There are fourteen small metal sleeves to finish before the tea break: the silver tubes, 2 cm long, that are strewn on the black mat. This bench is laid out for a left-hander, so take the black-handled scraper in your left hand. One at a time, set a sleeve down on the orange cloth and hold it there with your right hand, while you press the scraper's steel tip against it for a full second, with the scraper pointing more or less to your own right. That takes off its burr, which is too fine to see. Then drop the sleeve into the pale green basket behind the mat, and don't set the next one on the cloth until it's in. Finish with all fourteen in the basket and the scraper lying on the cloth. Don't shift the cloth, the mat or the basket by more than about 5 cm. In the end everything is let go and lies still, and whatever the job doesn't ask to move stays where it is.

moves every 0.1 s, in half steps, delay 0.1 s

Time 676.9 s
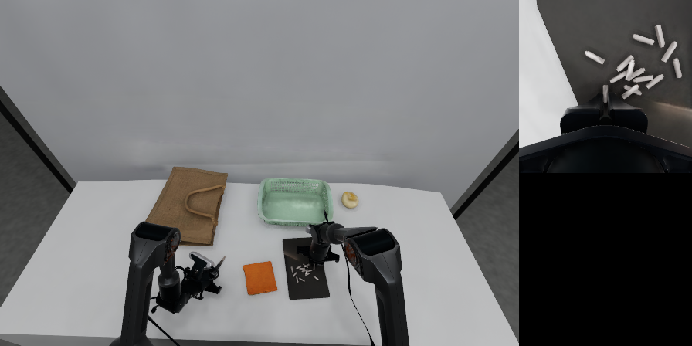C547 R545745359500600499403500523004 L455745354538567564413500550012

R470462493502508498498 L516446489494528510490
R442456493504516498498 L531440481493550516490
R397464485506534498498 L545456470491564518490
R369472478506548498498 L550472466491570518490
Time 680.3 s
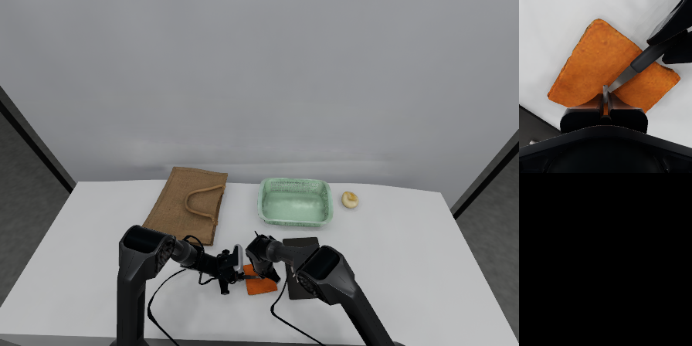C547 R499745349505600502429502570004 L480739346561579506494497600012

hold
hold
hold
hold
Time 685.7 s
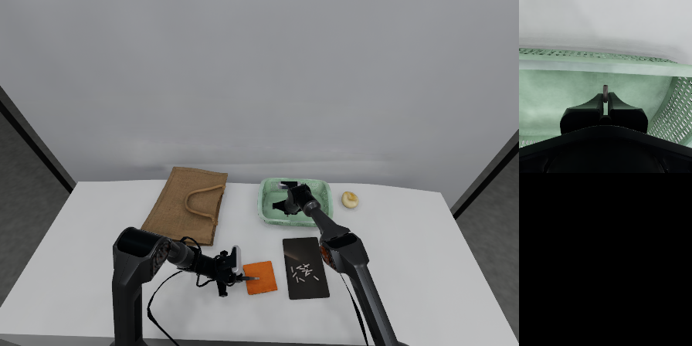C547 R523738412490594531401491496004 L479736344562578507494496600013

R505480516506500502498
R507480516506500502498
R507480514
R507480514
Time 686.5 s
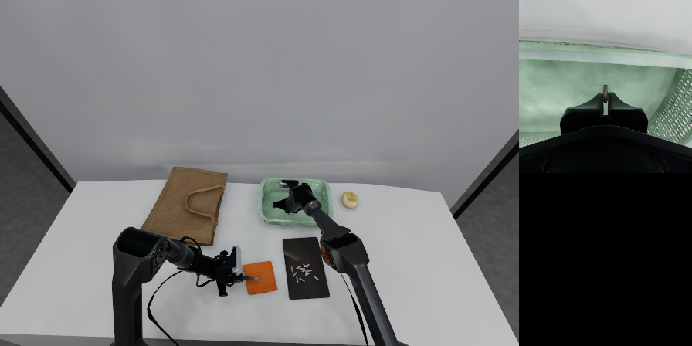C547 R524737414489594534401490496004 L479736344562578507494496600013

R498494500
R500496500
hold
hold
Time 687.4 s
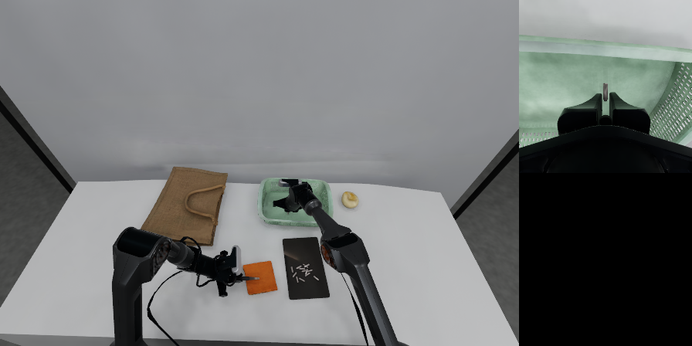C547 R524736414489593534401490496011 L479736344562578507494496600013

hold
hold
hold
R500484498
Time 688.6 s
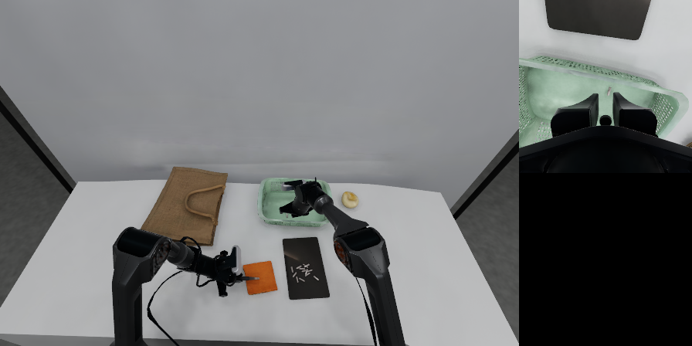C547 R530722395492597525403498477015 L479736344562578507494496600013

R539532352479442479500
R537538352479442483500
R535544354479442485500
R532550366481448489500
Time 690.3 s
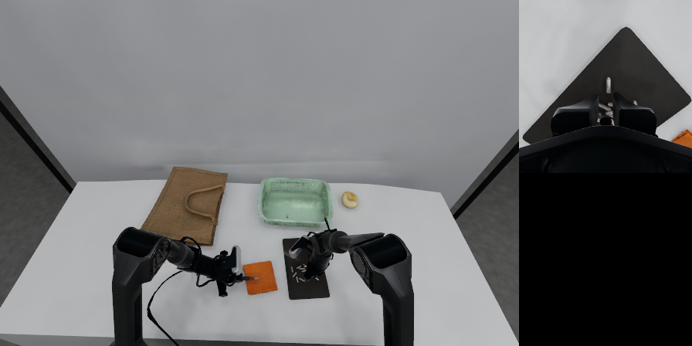C547 R544739348501600500432501427015 L479736344562578507494496600013

R500504496
hold
hold
hold
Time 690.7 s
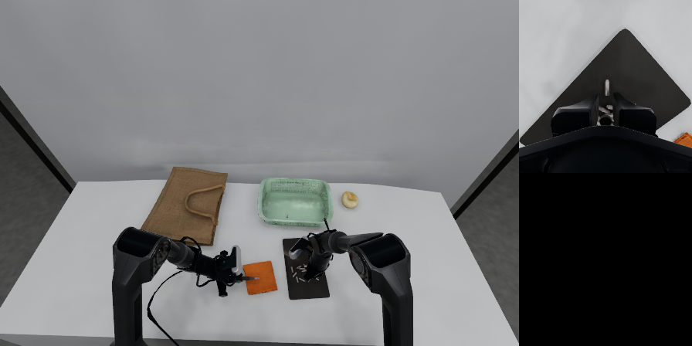C547 R544739348501600500432500426015 L479736344562578507494496600013

hold
R498510498
R496522500
R498526500
R498524504
R498518506
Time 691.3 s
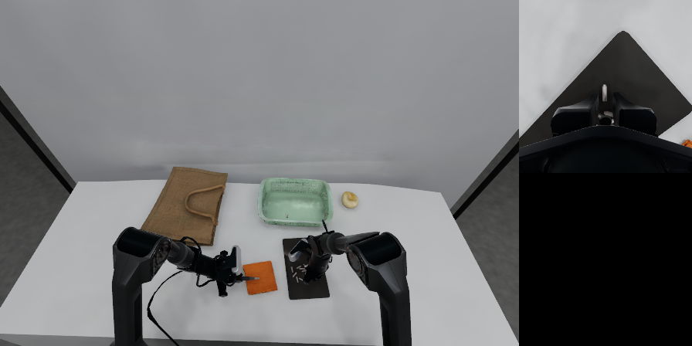C547 R544743347502600498433500426015 L479736344562578507494496600013

R498514506
R498508506
R498504506
R498500506
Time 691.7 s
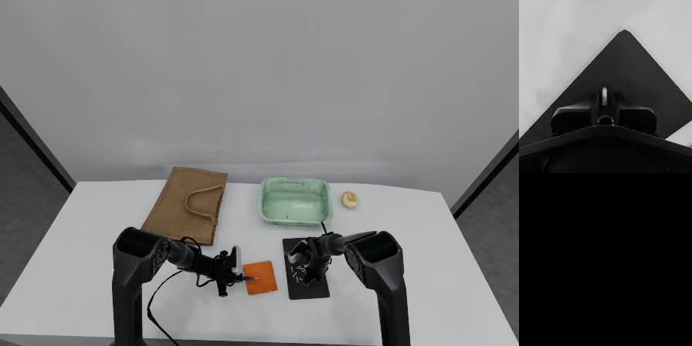C547 R544745347502600498432500426015 L479736344562578507494496600013

R498500506
R498500506
R498500506
R498500506
R498500506
R498500504
R498500504
R498500504
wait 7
R498498502502500500485
R500496502502500500485
R500496496
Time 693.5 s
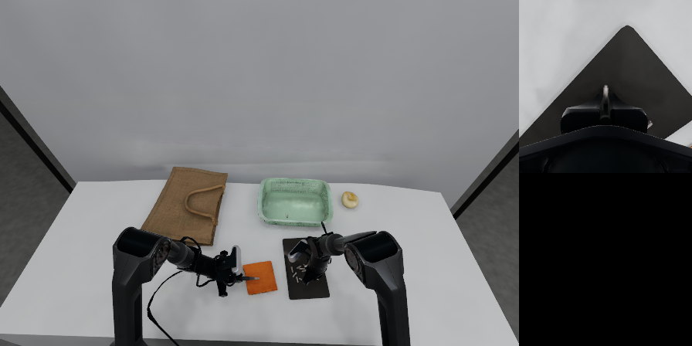C547 R543745348501600501432501426004 L479736344562578507494496600013

R506496490
R505496488
R505498488
R507498488
R507498488494500498498
R505498488
R506498492
R504498492
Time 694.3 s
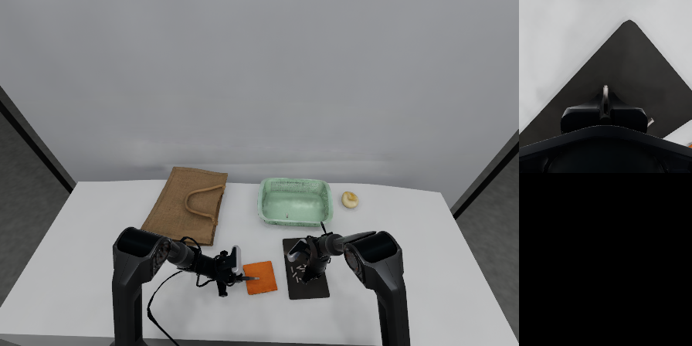C547 R543745349500600501433501426004 L479736344562578507494496600013

R502498494
R502498498
R500498500
hold
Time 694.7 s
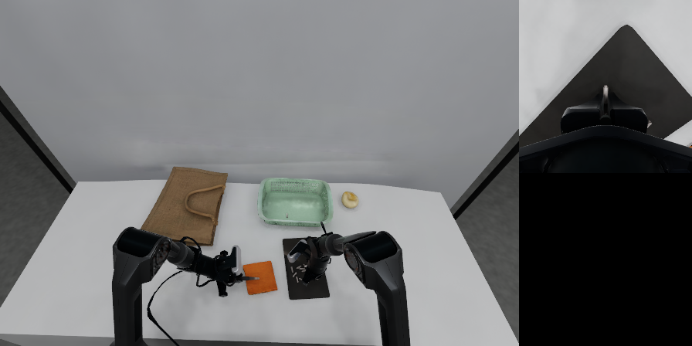C547 R543745348501600500433501426004 L479736344562578507494496600013

R496482500502504500498
R494466500502506500498
R460460502502542500498
R428462503500574498498
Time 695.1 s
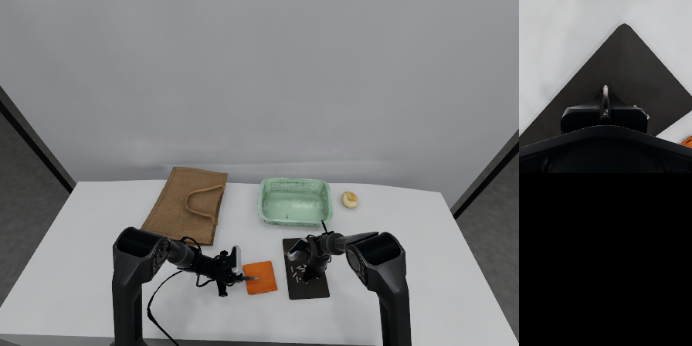C547 R542742348501600500430501429004 L479736344562578507494496600013

R402472509502610498498
R394482513506632500498
R394494511506644500498
R398504507504648500498
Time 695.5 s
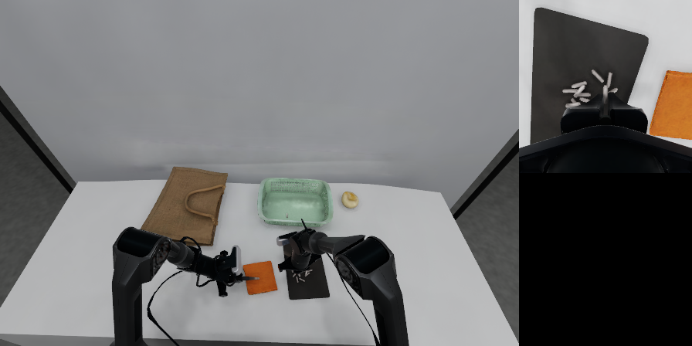C547 R526736349501600501402502481004 L479736344562578507494496600013

R394510505504644500498
R388514505504638500498
R406526500504596500498
R430536495502556498498
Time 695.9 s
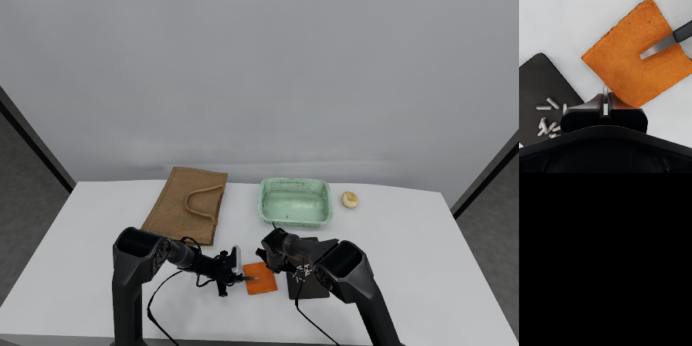C547 R507737350502600502417501557004 L479736344562578507494496600013

R458536492500522498498
R476532495500508496498
R490520500
R496512502
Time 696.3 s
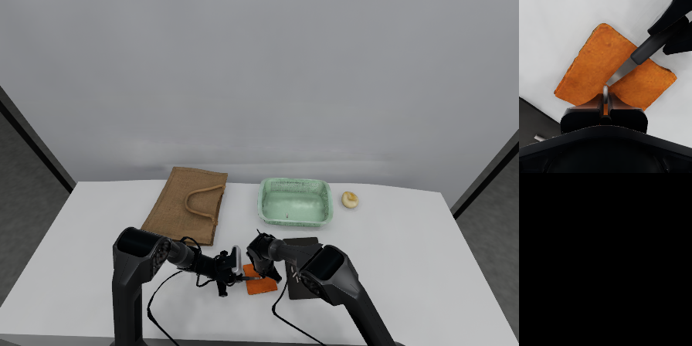C547 R499742348503600502428501569004 L479736344562578507494496600013

R500508502
R500506502
R500506504
R500506504
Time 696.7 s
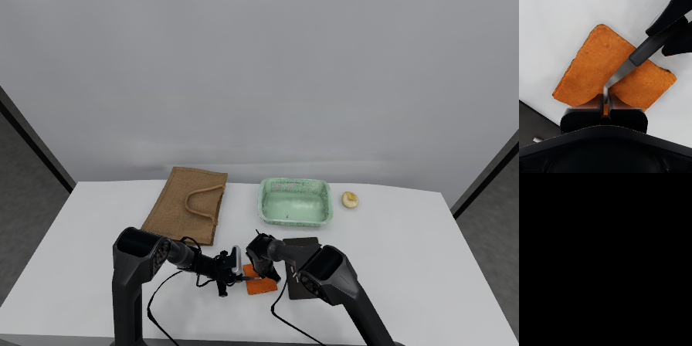C547 R499742349503600502428501570004 L479736344562578507494496600013

R502506502
R500504500
hold
hold
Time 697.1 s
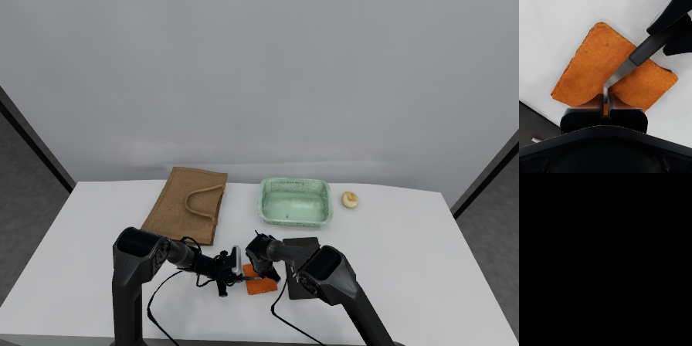C547 R499743349504600502428502569004 L479736344562578507494496600013

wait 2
R500504500 L502502502
R500508500 L504504504
R500510502 L508510506
R500508502 L512516507498502502490
R498504502 L511518512
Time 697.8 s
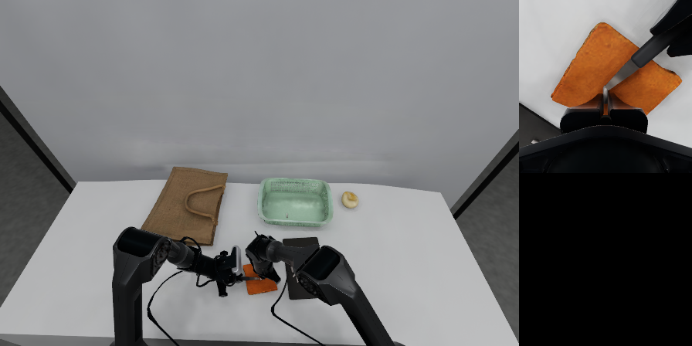C547 R499744348505600501428503569004 L479737344562578506495496600013

R498502504 L512516509
R498502504 L508512506
R498502504 L506510504
R498502502 L504506506
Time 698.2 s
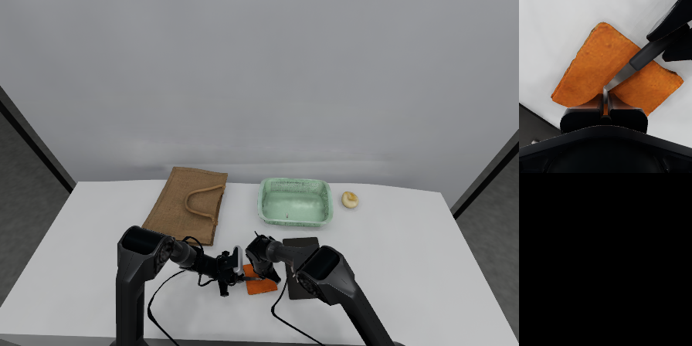C547 R499745348505600501428503569004 L480738344562579505495497600013

L504506506
L506506506
L506506508
L504504506
L500502504
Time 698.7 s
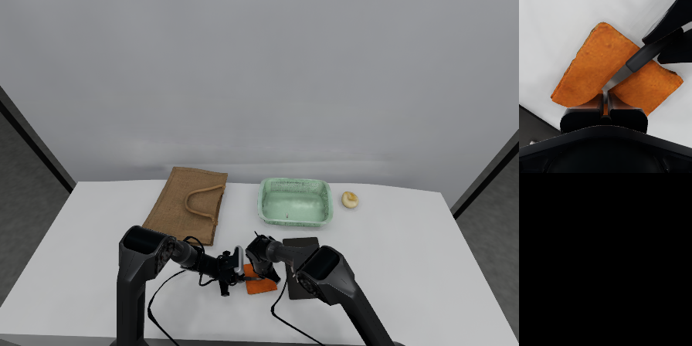C547 R499745349505600502428502569004 L481739345562579505496497600013

hold
hold
hold
hold
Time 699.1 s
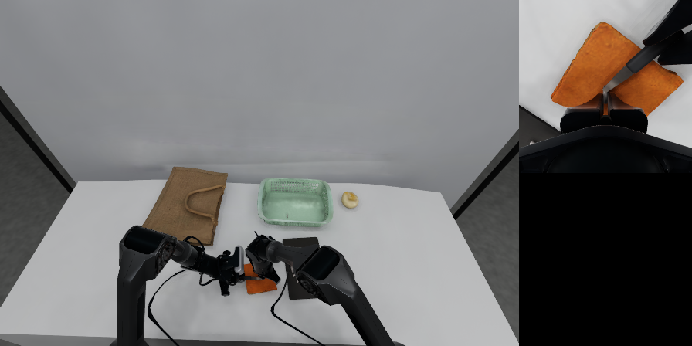C547 R499745349505600502428502569004 L481739345561579505496496600013

L500500502
L502500502
hold
hold
L500504500
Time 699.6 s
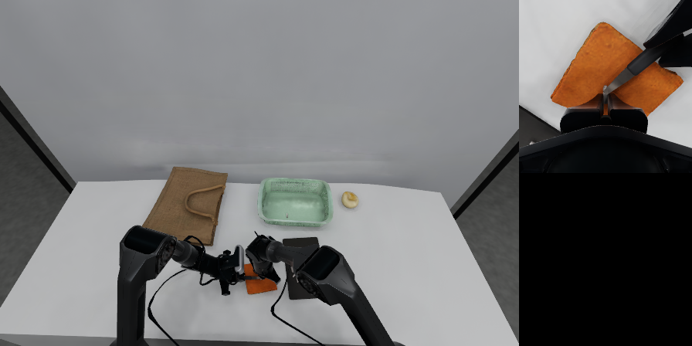C547 R499745349505600502428502569004 L481739345561579506495497600013

L500510500498500500490
L500512500
L500512502
L498510500
L498510500
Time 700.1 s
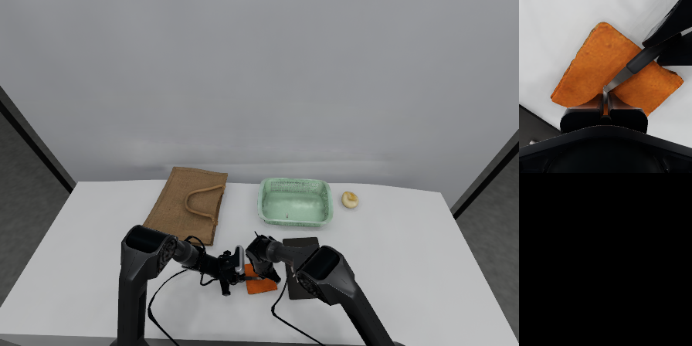C547 R499745349505600502428502569004 L481740345561579505495497600013

L498510500
L498508500
L496508500
L496508500
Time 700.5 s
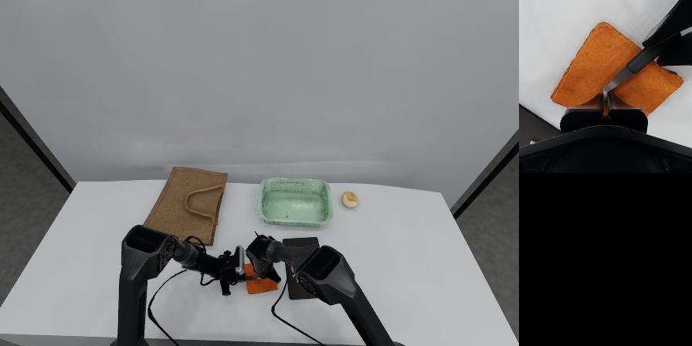C547 R499745349505600502428502569004 L482740345562578505496497600013

L496508500
L496506500
L496506500
L496506500
L496506500
L496506500
L496506500
L496506500
L496506500
L496506500
L496506500
L496506500
L496506500
L496506500
L496506500
R498492500 L494488496
R500486500 L490470492504498500490
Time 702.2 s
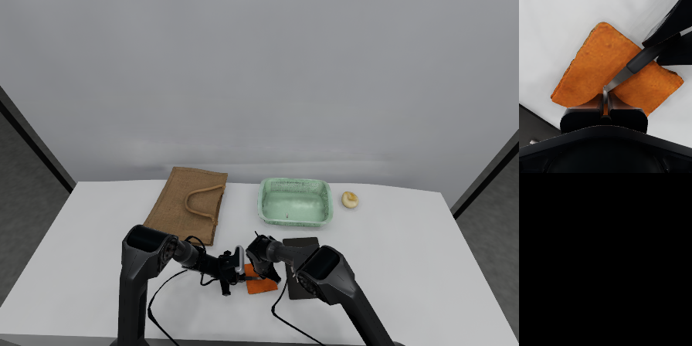C547 R499745349505600502428502569004 L482740345562578505496497600012

R508474508 L486470491
R515462517 L483474487502498500490
R537444554504498502498 L490482490
R556432592508494502498 L492486494
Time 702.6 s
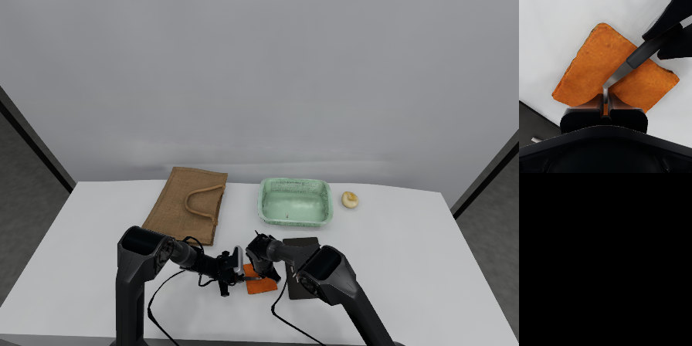C547 R499743349504600502428502569004 L480738344562579506495497600013

R570416633514490505498 L492490494
R573408655520484507498 L494490494
R575412661524480507498 L496488496
R575418661526476505498 L496488496
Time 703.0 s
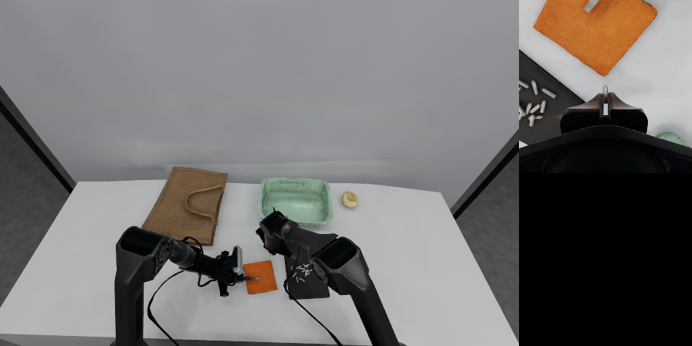C547 R509732369500600509424494565004 L480738344561579506494497600013

R578432663528476505498 L496490496
R581452660526476503498 L498494496
R579488649522480501498 L500496498
R576516635518482501498
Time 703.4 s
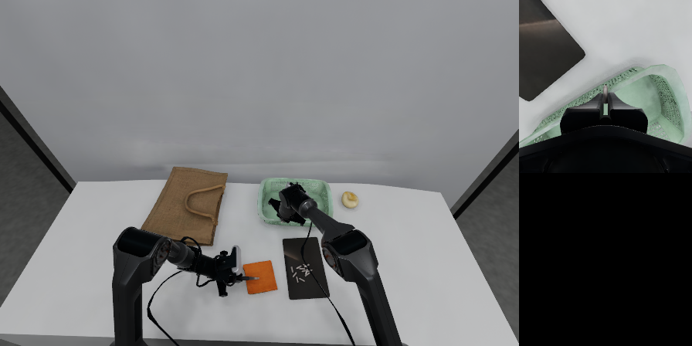C547 R520722397494597525417481553004 L479737344561579507494496600013

R559548599514486499498
R545568570510490500498
R528560543506494500498
R515542529506496500498
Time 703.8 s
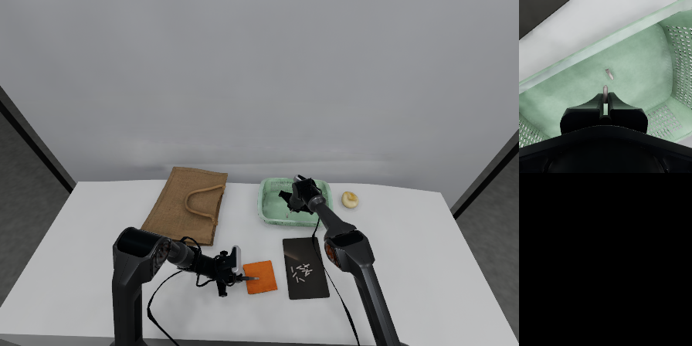C547 R529732411492595529414479546004 L479737344561579506494496600013

R509512522506498500498
R509492522508500502498
R509482520508500502498
R509482520508500502498
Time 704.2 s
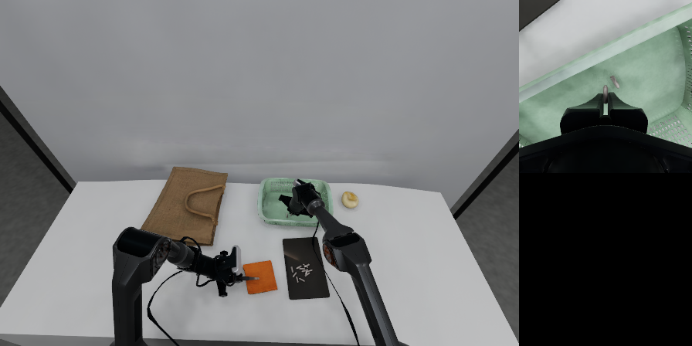C547 R529738412491596528413479545004 L479736344562579506494496600013

R511482518506500500498
R511482516
R511486514
R508494506
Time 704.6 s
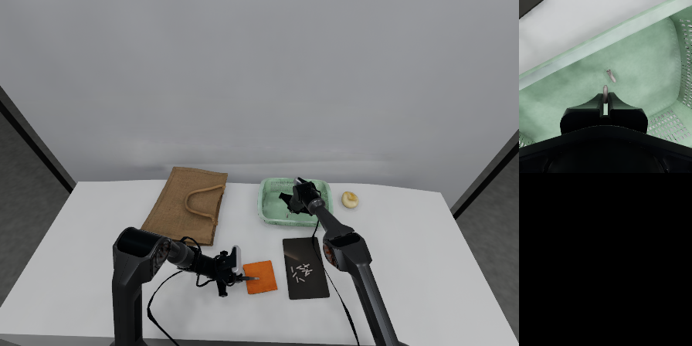C547 R529737414491595530414477545004 L479736344562579506494496600013

R504496504
hold
hold
hold
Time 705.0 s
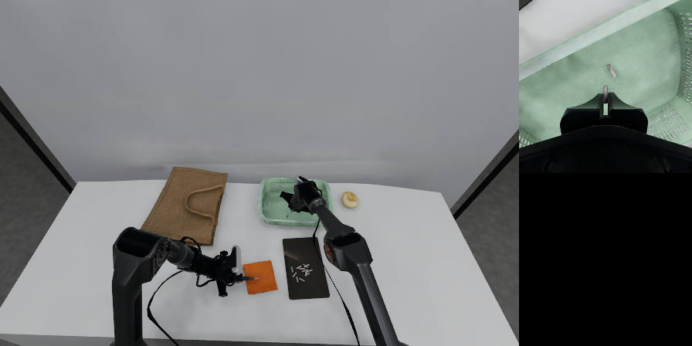C547 R530736415491594532414476545004 L479736344562579506494496600013

R500504496
R500504496
R500504496
R500502496
R500502496
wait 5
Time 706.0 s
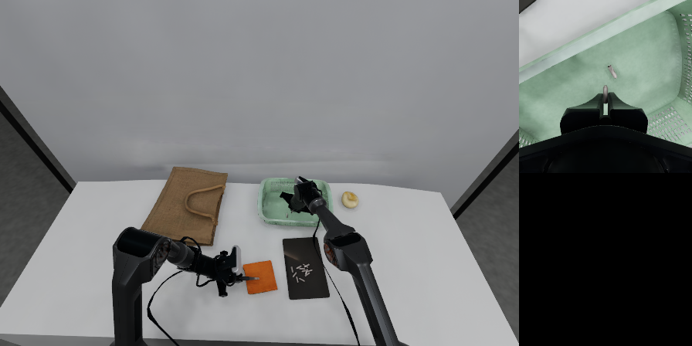C547 R530736414491595531414477545004 L479736344562579506494496600013

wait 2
R500498502502500500514
R500498502502500500512
R500496504502500500508
R498492506
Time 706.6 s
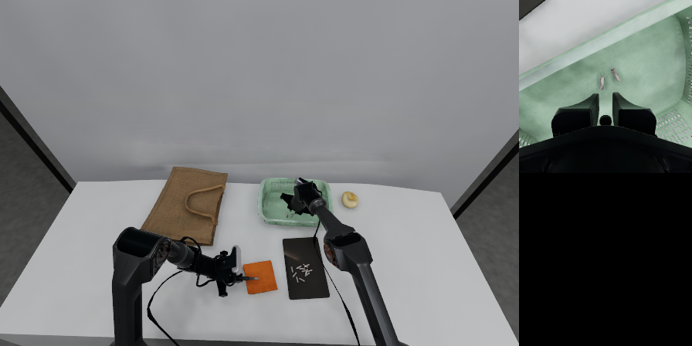C547 R530737413491595530414478545014 L479736344562579506494496600013

R498492506
R498492506
R498478502
R500466498
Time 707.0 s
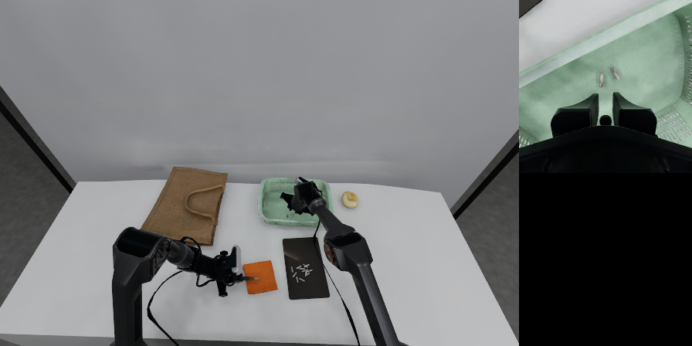C547 R530736414491595530414478545015 L479736344562579506494496600013

R503442478496506502500
R508428458490512502500
R514440417482522503500
R521460387476530503500
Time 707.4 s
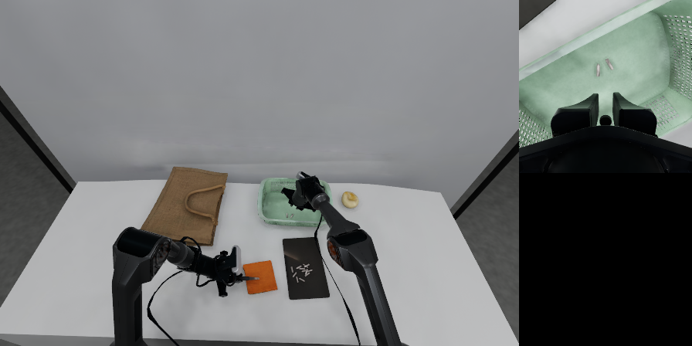C547 R531725411491595530415477548015 L479736344562579506494496600013

R526494359470540503500
R525516347468546503500
R525534343468550501500
R527544343468550499500
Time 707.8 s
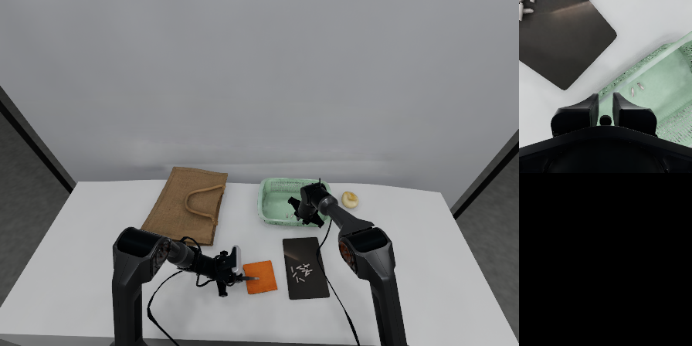C547 R535722388495599516428486568015 L479736344562579506494496600013

R523556357472546499500
R522564371476540497500
R516564407484530499500
R509560436488522499500
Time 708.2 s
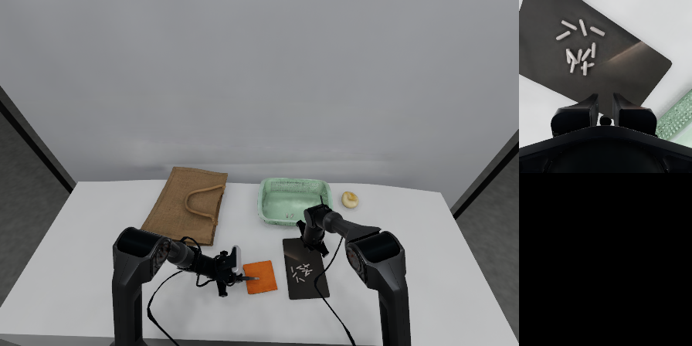C547 R540730365499600502446498584015 L479736344562579506494496600013

R502548466494514500500
R501540480496510500500
R501532484494506498500
R501526484492504498500
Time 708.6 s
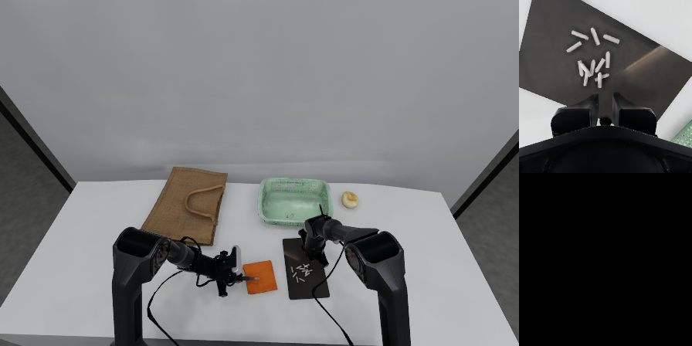C547 R540735361499600501452499588015 L479736344562579506494496600013

R501520484492504498500
R501516486494504498500
R501516486494504498500
R501516486494502498500
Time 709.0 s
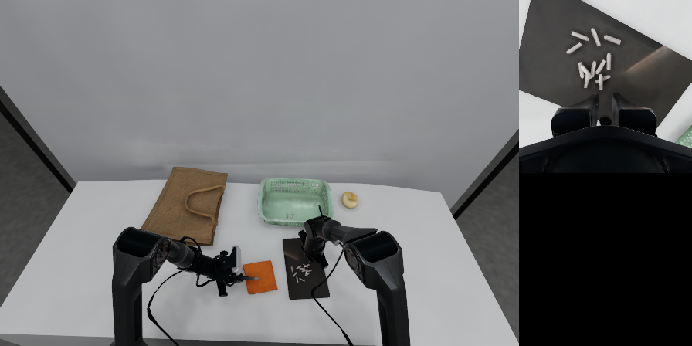C547 R540736360500600501453499588015 L479736344562579506494496600013

R501512488
R502508490
R502504494
R502504496
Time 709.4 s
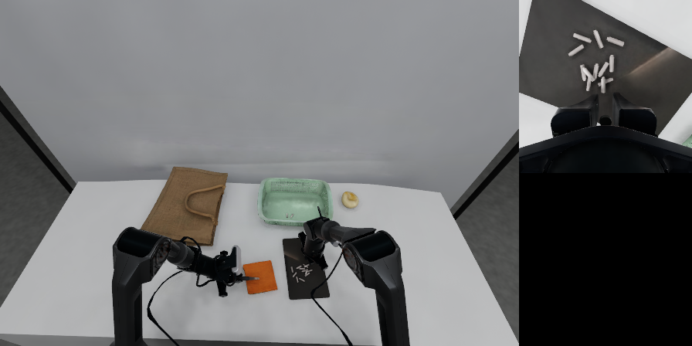C547 R540738359500600499453501588015 L479736344562579506494496600013

hold
hold
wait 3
R500510498
R502522498
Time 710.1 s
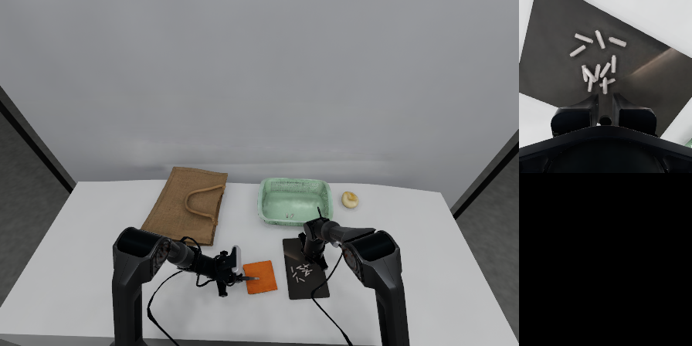C547 R540738359500600498453502588015 L479736344562579506494496600013

R502526498
R500526502
R500518504
R500514504
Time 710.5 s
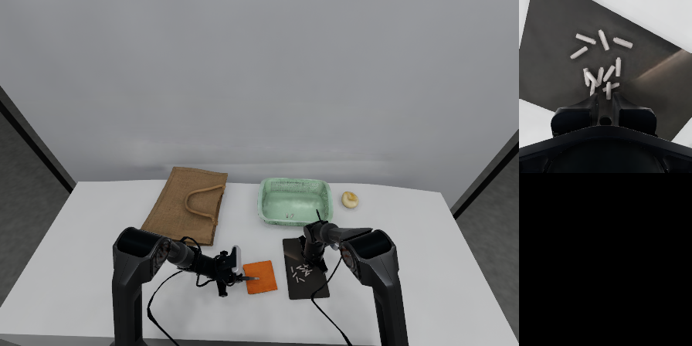C547 R541742358501600497453503588015 L479736344562579506494496600013

R498508504
R498504504
hold
hold
